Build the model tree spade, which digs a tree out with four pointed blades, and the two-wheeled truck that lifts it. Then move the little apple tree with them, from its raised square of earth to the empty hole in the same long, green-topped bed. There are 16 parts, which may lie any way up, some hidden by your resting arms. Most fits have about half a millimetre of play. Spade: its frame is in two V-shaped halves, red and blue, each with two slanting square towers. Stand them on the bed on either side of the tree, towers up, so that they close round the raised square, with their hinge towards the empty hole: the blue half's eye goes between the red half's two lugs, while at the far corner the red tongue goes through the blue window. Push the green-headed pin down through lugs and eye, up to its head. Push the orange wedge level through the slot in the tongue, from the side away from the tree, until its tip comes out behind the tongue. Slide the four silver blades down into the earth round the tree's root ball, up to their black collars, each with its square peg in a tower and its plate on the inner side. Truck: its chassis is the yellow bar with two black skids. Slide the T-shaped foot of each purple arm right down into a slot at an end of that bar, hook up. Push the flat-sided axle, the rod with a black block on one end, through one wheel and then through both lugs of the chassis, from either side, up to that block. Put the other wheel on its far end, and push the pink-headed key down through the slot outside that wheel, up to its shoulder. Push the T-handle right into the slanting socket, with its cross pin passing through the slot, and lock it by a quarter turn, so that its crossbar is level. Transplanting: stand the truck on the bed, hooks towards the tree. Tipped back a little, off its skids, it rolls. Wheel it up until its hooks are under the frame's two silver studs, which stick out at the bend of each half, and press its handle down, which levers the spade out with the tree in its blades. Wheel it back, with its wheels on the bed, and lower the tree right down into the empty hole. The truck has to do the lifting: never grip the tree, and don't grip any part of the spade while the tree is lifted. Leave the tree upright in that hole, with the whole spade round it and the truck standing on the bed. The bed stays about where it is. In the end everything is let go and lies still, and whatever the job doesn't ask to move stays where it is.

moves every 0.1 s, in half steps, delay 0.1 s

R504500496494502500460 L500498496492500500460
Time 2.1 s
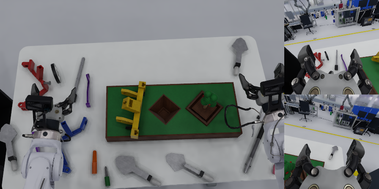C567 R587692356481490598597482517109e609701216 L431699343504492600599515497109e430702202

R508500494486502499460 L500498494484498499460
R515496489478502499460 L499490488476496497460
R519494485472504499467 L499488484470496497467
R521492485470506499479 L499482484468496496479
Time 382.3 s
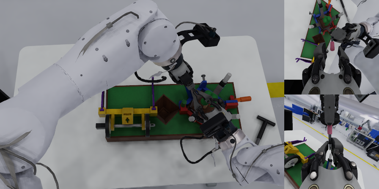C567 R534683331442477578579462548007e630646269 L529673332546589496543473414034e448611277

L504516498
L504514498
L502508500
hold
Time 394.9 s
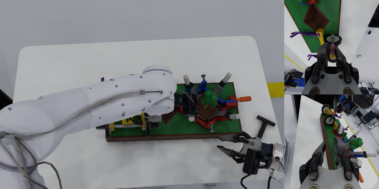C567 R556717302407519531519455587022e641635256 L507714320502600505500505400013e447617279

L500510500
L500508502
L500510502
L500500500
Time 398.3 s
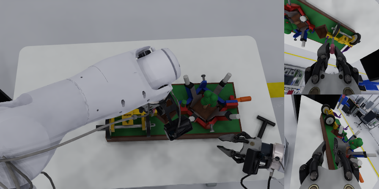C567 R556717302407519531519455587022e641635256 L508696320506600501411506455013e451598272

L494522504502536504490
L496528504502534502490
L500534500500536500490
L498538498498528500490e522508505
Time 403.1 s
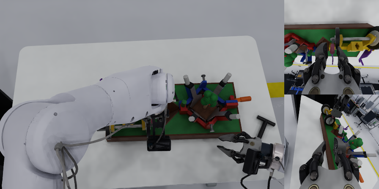C567 R556717302407519531519455587022e641635256 L508720320505600498400505499027e460608277

hold
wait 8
R491482512498496496500 L500490500500500500530
R481466521498494494500 L498478500500500500530
R468450537500492494500 L498468500500500500519
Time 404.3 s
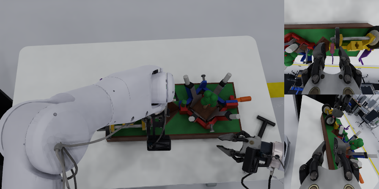C567 R555715303407521529517456588022e641633256 L508719320505600498400505499046e460607277

R464450538498490492500 L496464500
R462448542500488492500 L498464502
R458456544500488492500 L486474505496498500500
R456462550500488490500 L475484511492498502500
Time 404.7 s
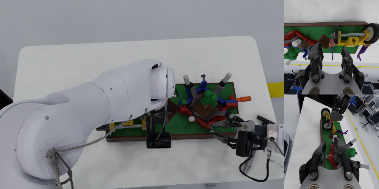C567 R548707310406527521508457590022e639627259 L507712320505600497400505499057e459603275

R455464552500486490500 L469488517492496502500
R453474554501486488500 L459500522488496501500
R451484556499486488500 L447514525484496501500
R451486554499484488500 L438520531484494503500
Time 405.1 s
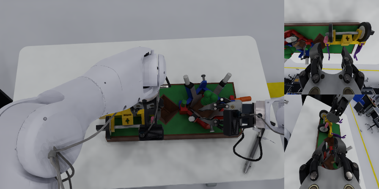C567 R539701320407535512496459591022e630622268 L500711323504599489400503498057e459605276

R453498552499486488500 L447522525486494503500
R456508546498488490500 L457524522488496501500
R462512536498490492500 L467522514490498502500
R471510531500492494500 L473518511492498502500
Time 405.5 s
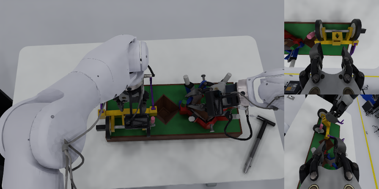C567 R530701330409542502484461591022e618621278 L490715327503598479400502495057e458612279

R481506521500494496500 L486512505
R485510515 L492512502
R487512513498496498500 L496512500
R487510511 L496514500498498500500
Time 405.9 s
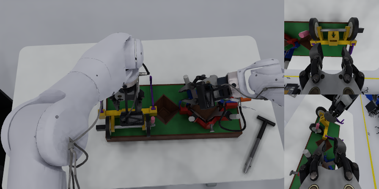C567 R526703334411545499480462590022e612623282 L487717328502597476400501494057e458616280

R489508512500498496500 L496512500
R490508510 L498510498
R490508510500496498500 L498508498
R490508510 L496510498
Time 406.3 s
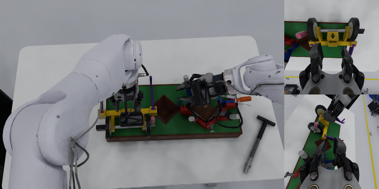C567 R525704336411546497477463590022e609624284 L487719328502597475400501493057e458618280

R492506508 L496508498
R496504504 L498506498
L500504498
hold
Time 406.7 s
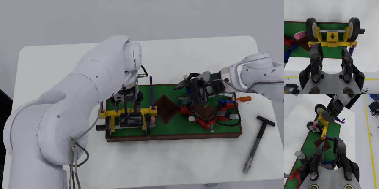C567 R524706337412547496476463590022e606626285 L487720328502597475400501493057e458618281

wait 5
L498506498498500502500
L498512496
L500512498
L500512498
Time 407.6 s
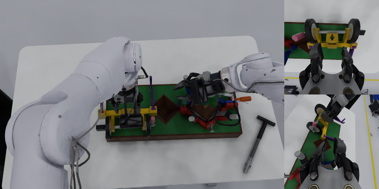C567 R523706337412547496476463590022e606626285 L486721328502597474400500493057e458619281

L500512498
L500510498
L500512496
L500514496
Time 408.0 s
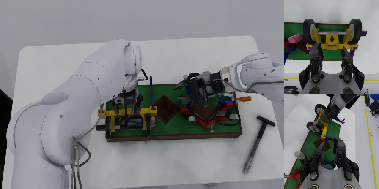C567 R523706337412547496476463590022e606626285 L486724327502597474400500493057e459621281

L500512496
L500512496
L500514496
L500512496
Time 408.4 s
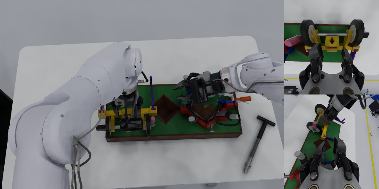C567 R523706337412547496476463590022e606626285 L486726327502597475400500493057e459622281

L500512496
L500514496
L500512496
L500510496
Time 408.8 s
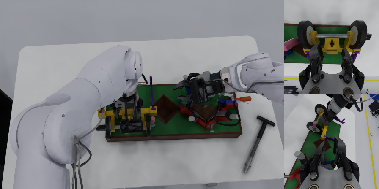C567 R523706337412547496476463590022e606626285 L486729326502597475400500493057e459623282

L500512496
L500512494
L500508496
hold
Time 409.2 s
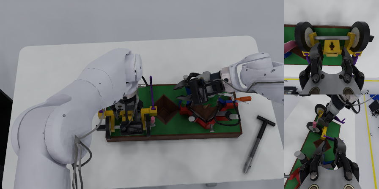C567 R523706337412547496476463590022e606626285 L486731325502597475400500493057e458624282

hold
hold
hold
L500498502500500500460
L500498502500500500460
